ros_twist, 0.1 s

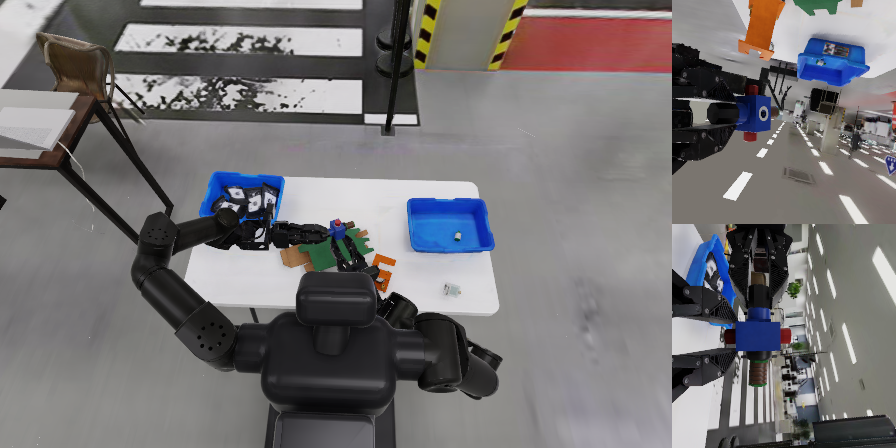R 416 -1 249, 88 46 7, 47 -87 -12, 29. L 408 46 292, 8 -100 -3, 21 -2 98, 25. Camera -150 -28 1323, 50 3 -86, 5 -100 -1

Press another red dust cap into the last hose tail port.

right_twist: {linear: {x: 0.001, y: 0.001, z: 0.007}, angular: {x: 0.08, y: -0.05, z: -0.01}}
right_gripper: {position: 0.036}
left_twist: {linear: {x: 0.001, y: 0.000, z: 0.004}, angular: {x: 0.00, y: 0.00, z: 0.00}}
left_gripper: {position: 0.000}
